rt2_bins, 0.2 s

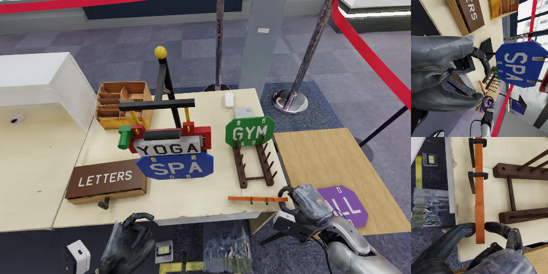R 395 -259 38, 38 45 -81, 92 -7 39, 10, tips 71 116 115, 58 130 126, 38 110 68, 21 117 74, -1 120 70. L 299 97 196, 25 -94 23, -95 -20 22, 41, tips 54 -94 137, 44 -151 138, 17 -115 74, -1 -124 83, -22 -128 77. Camera 227 -36 638, 58 0 -82, -4 -100 -3

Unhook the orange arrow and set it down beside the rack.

0 128 128 123 128 128 128 255 128 128 128 128 128 128 128 128 128 128 128 128 128 128 128 128 128 128 128 128 128 156 128 128 128 128 128 128 128 128 128 128 128 128 128 128 128
